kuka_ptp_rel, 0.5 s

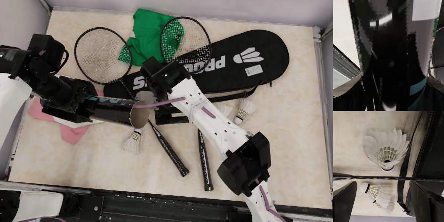R joints 44 139 130 -82 2 -57, 347 -23 80, -1 -4 -100, 98 18 -2, 78. L joints -1 96 88 -82 8 -80, 291 244 178, -3 -13 -99, 98 -18 0, 62. Camera 149 3 776, 25 3 -97, 10 -99 -1

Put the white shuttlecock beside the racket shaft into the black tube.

R: PTP_REL {A1 -0.02, A2 0.65, A3 -7.96, A4 8.54, A5 0.37, A6 -1.03}
R: GRIP(61.9)
L: GRIP(20.4)
